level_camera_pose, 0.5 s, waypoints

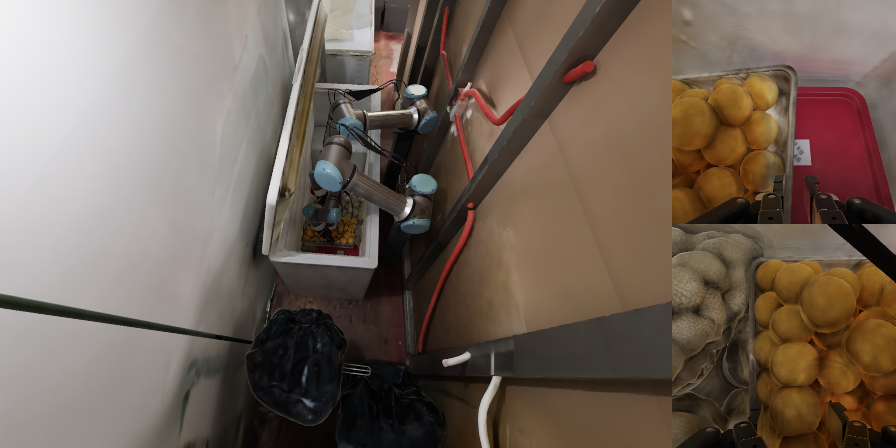R -44 1607 874, 27 83 -48, -18 -45 -88, 57. L -24 1528 663, 37 92 -15, -6 -14 -99, 20. Camera 1851, 0 89 45, 100 0 0
R489902469527583452482455412057 L494882416537592485494486401020

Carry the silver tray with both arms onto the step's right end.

R491907465527583452482455413058 L496889415538591484493485401020
